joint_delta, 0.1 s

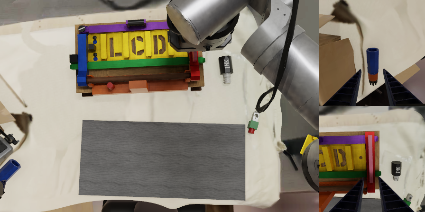R joints -89 -25 77 -45 -85 76 -52, 499 -100 111, 12 -4 -99, 5 -100 5, 32. L joints -62 96 -99 -127 59 46 71, 205 370 51, 5 3 -100, -68 -73 -5, 48. Camera 304 1 749, 10 -3 -100, 0 -100 3

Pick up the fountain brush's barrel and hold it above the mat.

R500500500500500500500499 L500500500498498500502500
